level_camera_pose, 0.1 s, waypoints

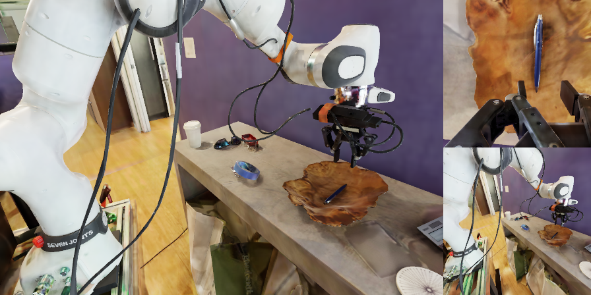R 312 369 603, 1 100 -3, -65 3 76, 44. Camera 498, -4 44 90, 99 10 0
R578592401501600497435503576044

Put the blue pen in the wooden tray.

R576588401500600500435500576043
